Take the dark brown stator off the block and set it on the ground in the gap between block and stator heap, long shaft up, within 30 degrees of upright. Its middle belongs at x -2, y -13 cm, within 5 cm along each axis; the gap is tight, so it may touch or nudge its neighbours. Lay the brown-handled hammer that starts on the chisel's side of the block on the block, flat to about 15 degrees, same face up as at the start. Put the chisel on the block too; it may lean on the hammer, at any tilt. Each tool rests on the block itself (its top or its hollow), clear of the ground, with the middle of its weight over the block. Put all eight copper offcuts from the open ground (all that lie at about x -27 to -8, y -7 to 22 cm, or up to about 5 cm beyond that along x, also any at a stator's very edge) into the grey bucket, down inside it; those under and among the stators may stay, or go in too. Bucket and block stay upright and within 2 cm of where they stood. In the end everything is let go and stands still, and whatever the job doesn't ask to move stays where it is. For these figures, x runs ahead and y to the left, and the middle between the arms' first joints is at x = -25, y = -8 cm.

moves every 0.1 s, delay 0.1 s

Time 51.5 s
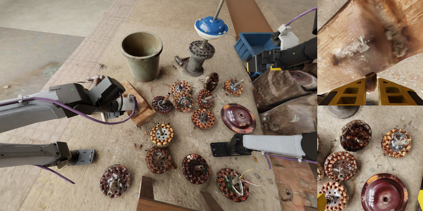C563 R606581332497588547600499508093 L459621312521589541519537409009

L512440559516489481492
L511447551514491484492
L512446557513489482492
L513447557510488480492
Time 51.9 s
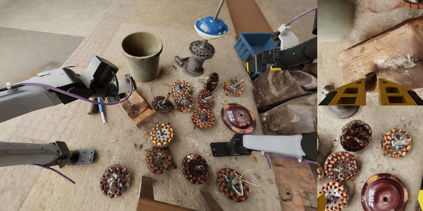C563 R606581332497588547600499508093 L460610326526581552533543416009

L516439568508484476492
L513447553508487479492
L514445551507487478492
L514446552504486478492
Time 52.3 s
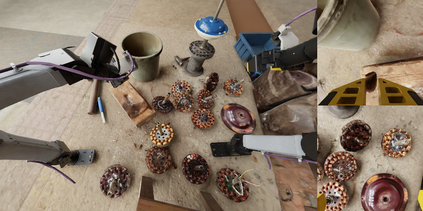C563 R606581332497588547600499508093 L464599342530575559550540423009

L516439564503483475492
L511444562501482476492
L508453552499484478492
L506463544498486480492
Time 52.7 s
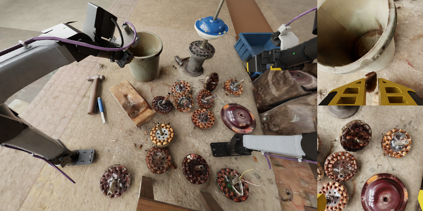C563 R606581332497588547600499508093 L469587359534568565566532432009

L505469542497487481492
L503472541497488482492
L502488539497489484492
L500504536497491486492
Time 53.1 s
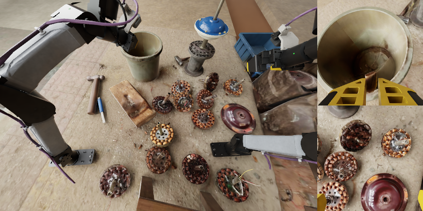C563 R606581332497588547600499508093 L473579375537563568580516442009

L498514531497492489492
L500515530499494490492
L500507529503495490492
L501497527506496490492
